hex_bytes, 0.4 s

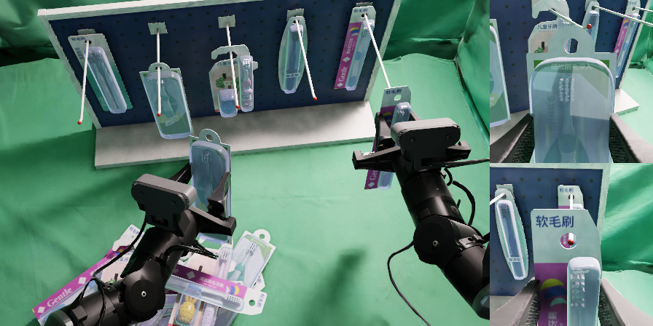R 212 625 422, -11 22 97, 99 0 11, 40. L -73 651 343, 35 19 92, 93 -11 -34, 53. Camera 908, -2 87 49, 100 2 0

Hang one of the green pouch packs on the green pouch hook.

800800800800800800B5E84E7AE7D5A7B83B8BA91F
